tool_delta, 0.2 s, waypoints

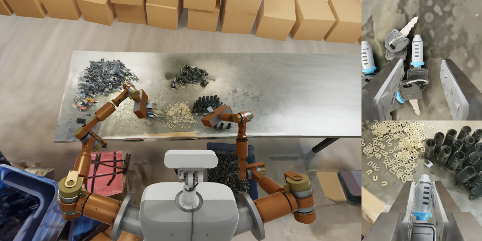R 183 1149 685, -41 76 51, 78 0 62, 12. L -181 1227 741, 29 96 0, -1 0 -100, 26. Camera 1284, 2 87 49, 100 -2 0

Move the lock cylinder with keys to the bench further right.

R493548494498500503494 L499498498500500500499
